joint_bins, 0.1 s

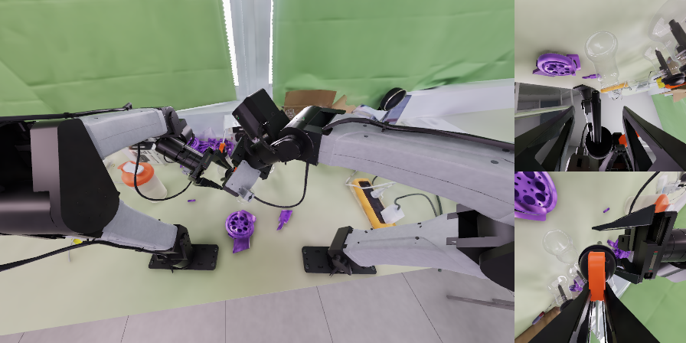R joints 54 73 63 -39 -2 -108, 202 58 202, 35 55 -76, 17 76 63, 15. L joints 2 84 58 -78 48 -56, 199 113 148, -13 -75 -65, 92 -33 20, 68. Camera -81 -8 544, 61 3 -79, 2 -100 -2

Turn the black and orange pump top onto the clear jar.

127 132 134 121 127 126 0 130 130 124 133 131 125 177
